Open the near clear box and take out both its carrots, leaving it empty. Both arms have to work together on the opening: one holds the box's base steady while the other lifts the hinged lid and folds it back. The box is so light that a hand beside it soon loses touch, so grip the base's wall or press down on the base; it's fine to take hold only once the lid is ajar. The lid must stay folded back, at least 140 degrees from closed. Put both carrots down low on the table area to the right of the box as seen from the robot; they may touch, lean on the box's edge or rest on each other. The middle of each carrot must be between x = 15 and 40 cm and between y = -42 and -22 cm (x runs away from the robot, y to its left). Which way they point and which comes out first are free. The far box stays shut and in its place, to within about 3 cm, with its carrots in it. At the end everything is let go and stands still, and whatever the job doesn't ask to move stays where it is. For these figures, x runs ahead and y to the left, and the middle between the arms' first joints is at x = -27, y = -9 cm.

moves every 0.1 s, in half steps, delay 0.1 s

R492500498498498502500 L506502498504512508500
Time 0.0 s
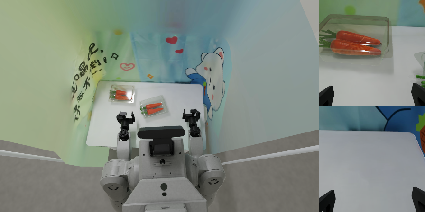C569 R563811358497538592600500503089e562797199 L434807352494536593600501507089e449797193

R486504495498496502500 L516504499509522515500
R480504495496496504492 L514510497511526523494
R476504493496496504492 L516518497509528523495
R474502493496494504489e516498497 L520516497509530523493
R470504492496492506494e520498497 L516512497509528523500
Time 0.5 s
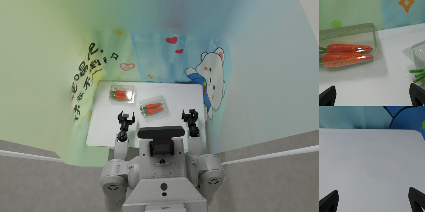C569 R558812358493539592600503506079e562797199 L438807352508528596598516487083e436795191

R466506490494492506488 L516512497509528523494
R466506490494492506491 L518512497509528523500
R462504490494492506488 L518512499511528523495
R457504490494492508493 L518512499511528521500
R460504490494492508489 L516512499511526521494
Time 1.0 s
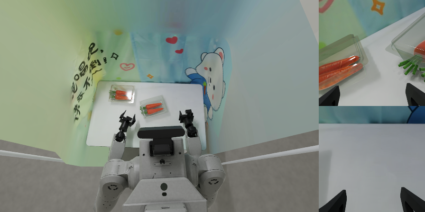C569 R549813356484543589599508513060e564797199 L442809351527522594586538466074e418791192

R460504490492490508493e508500502 L516510499513526523500
R458504490492490506490e510502505 L518508501517526523495
R458502492494492506493 L518508501517524523500
R462502494494492506491 L514508501517522523500
R460502492492492506495 L516508501519522521500
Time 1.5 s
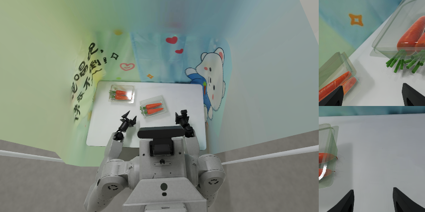C569 R538814353475547584597515520043e564797199 L447811350544518588566560454067e406787195

R460502494494492506493 L516508501519522521495
R460502494494492506500 L516508501521522521495
R464502494494492506494e508504508 L516506501523520521495
R466502494494492506500e510504509 L514508503523518521500
R476502495496494504500 L516508503523518519500
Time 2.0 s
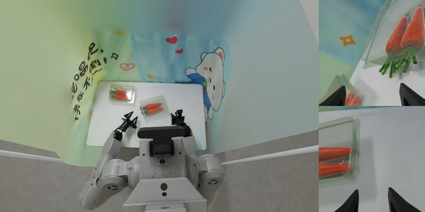C569 R527815351466550579594523526033e563798201 L452813349558513581541580457060e398785200

R484504497496496502500 L516506503523518519500
R484504497 L514506503525518519500
R482502497496498502500 L516504503525518519500
R488502497e512502507 L516508501523518519494
Re518502507 L516506501525518519494
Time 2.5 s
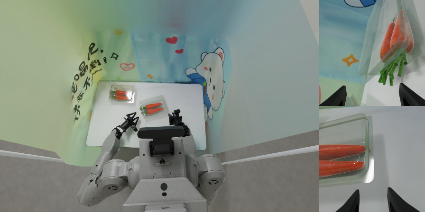C569 R523815350462551577592525529032e563799202 L456815348569509572518594471058e395785205

L508502504515510511500
R506502500 L508502504512508509500
R504502500 L514502503517512513500
R504502500 L512504501515512513500
R504502500 L508502504515510511500
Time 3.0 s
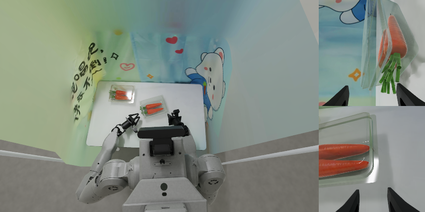C569 R521815350461551576592526529032e565799203 L459817347576509565500599485054e392785209

L512502503519514513500
Re518500505 L512506501511510511500e481494523
Re518500505 L504500506e485494515
L498496506
L500494504
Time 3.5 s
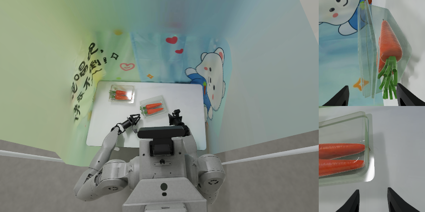C569 R523815350462552576593525528032e567799203 L460818347580511560490599495054e389784213

L502496504
L504496504
L504498502
hold
hold
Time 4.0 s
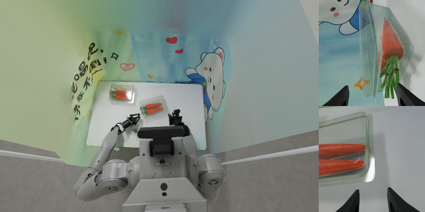C569 R523815350462552577592525529032e567799203 L460818347580510560491600495054e389784213

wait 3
L514490503
L528482506
L534484508
L534486508
L522494507
L514496505
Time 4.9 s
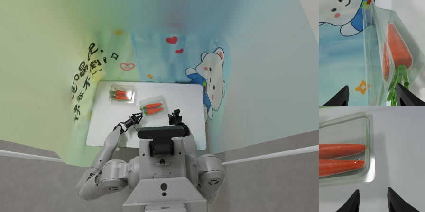C569 R523815350462552577592525529032e567799203 L466816349579509560492600495054e391786214

L508498504
L508498502
L508498502
L508500500
L506496500
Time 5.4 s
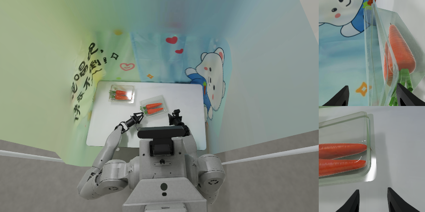C569 R523815350462552577592525529032e567799203 L468815350579509560493600495054e393787215

L504492500
L504490500
L502488500
L500486500
L500486500
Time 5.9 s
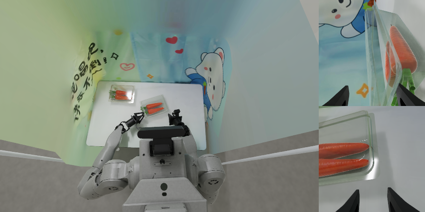C569 R523815350462552577592525529032e567799203 L469814349579509560492600495054e393787215

L502488502498500498500
L502488502494500498500
L502482504490500497500
L504472506488500497500
L505464514480502493500
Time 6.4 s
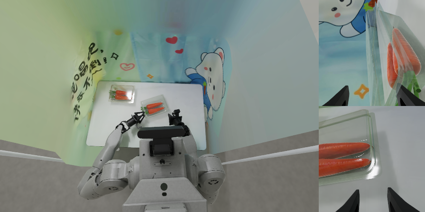C569 R523815350462552577592525529032e567799203 L470812350579511560495599488054e393787216

L507460520472502490500
L501452526469500488500
L494446530469500488500
L490450532469500488500
L488452533469498488500
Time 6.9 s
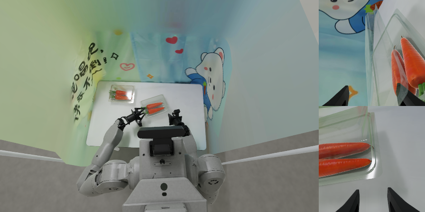C569 R523815350462552577592525529032e567799203 L472804354581520555505591460054e390787222

L491466522482498495500
L495482510
hold
hold
hold
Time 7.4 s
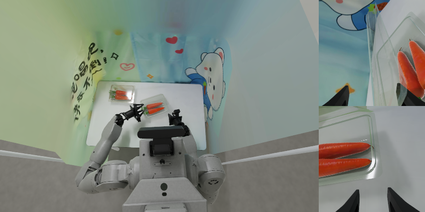C569 R523815350462552577592525529032e567799204 L471798358582522553510586450054e388786227

hold
hold
R495502518498496500500
R490506538494494498500
R489506559492492496500
R486502569494490498500
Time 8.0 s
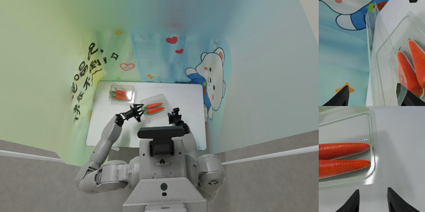C569 R522816354461555574592525530032e567801209 L471798358582523553509586450054e388786227

R483508563496492498500e517522583
R483514553496496498500e516514569
R486520541
R488522535
R486520531
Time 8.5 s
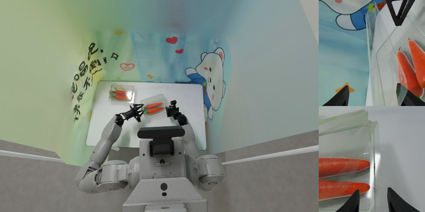C569 R517819367458558570591526534032e569805226 L470798358582523553509586450054e388786227

R482518527
R491508520502500500468e509502523
R499500510502500498468e513500511
R502500500500500498483
R504502500
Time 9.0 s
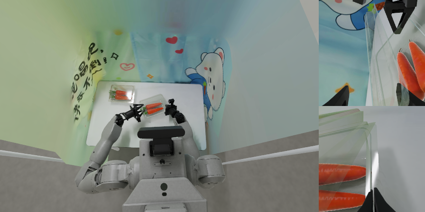C569 R514822371457557570590526534002e569806231 L470798358582523553509586450054e388786227

R504500500
R504500500
L503486512490496495500
L507474524480492493500
L504456540475492489500
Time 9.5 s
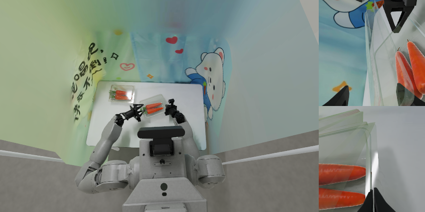C569 R514822371457557570590526534002e569806231 L470798359581526553510583445054e388786228

Re522498505 L499448550473492486500
Re526498507 L491452556469492486500
R506500502 L485460559469494486500
L478466565469494488500
L474470569469490488500
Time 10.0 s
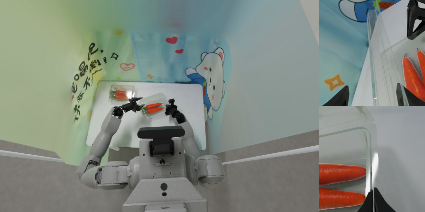C569 R514823371458558570591525534002e572806232 L469789369581532550522562425054e388787241

Re526498507 L478476569471488488505
Re530498510 L482486565471488486505
L487500559469488486507
L489508557469488486505
L491516552469488486506
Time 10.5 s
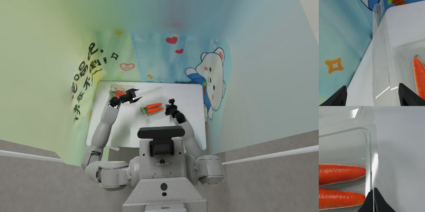C569 R515823371458558570591525534002e575806233 L463787385579538548535536414059e392788255

Re526496509 L495522548469488486505
Re529496512 L502528542467490486507
L504532538467490484505
L506532534469492482506
L506534528469492482500
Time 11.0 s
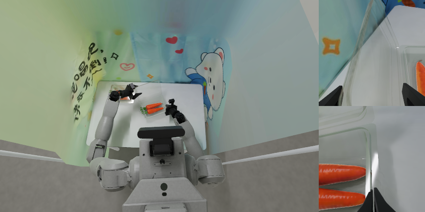C569 R514823371457558570590525534002e578805234 L461794395579543545547506412068e398790265

Re528496510 L507522518481494489500
Re531494512 L507520514484496491500
L507520512483498489500
L505522514483498487500
L507516510486498491500
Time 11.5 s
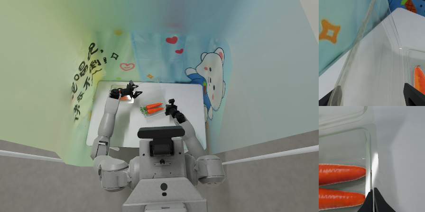C569 R514823371457558570590525534002e582804235 L461801399581543541551486415070e403791270

Re527494512 L506512508488500493500
Re531494514 L503510510490500493500
L499508512492500494500
L501510510490500491500
L503510510490500491500
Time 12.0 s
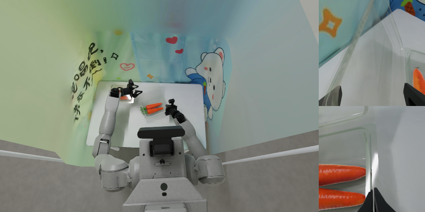C569 R514823371457558570590525534002e585804237 L460804401583542538550475417070e406791273

Re525494511 L504508508492500494500
Re525494511 L506502504
L506498502
L506498500
L506500500
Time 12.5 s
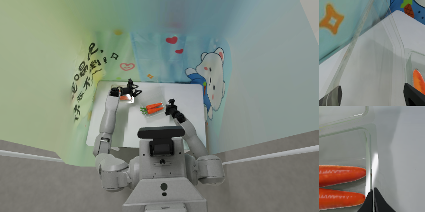C569 R515823371458558570591525534002e588803238 L460806402584541536550471418070e407791274

L504500500
hold
hold
hold
hold
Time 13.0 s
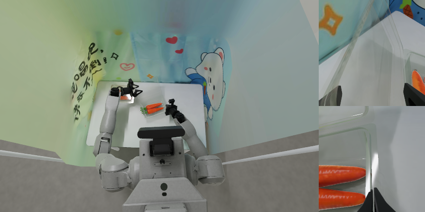C569 R515823371458558570591526534002e588803238 L461805402584541536549470418070e407791275

hold
L480494493
L461486486
L450480469502502506500
Re521494511 L434476456503502510500
Re525492513 L452482465504502508500
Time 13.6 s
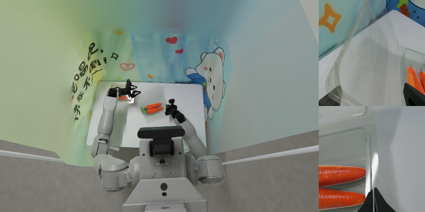C569 R514823371458558570591526533002e588803238 L456803398584541534548470417070e403790272

R502500500500498500517 L486490457503506514488
R500500498500498500517 L513490441505510520488
R498502498500500500513 L523490437507512520493
R500486496506502504506 L529504442507510520494
R506470496514504507500e531490492 L531512446505508522494
